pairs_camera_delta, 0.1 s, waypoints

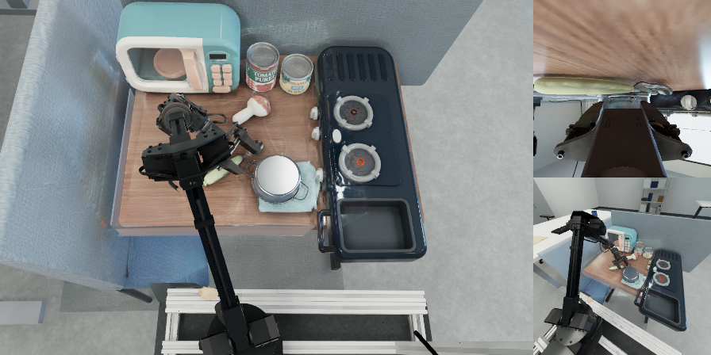R -43 -36 763, 76 59 26, 50 -80 34, 44. Camera 732, 5 -38 -92

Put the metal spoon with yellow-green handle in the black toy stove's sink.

position x=-4 y=-8 z=-8 rotation rx=+5.7 ry=+2.5 rz=+7.0 grip=+1
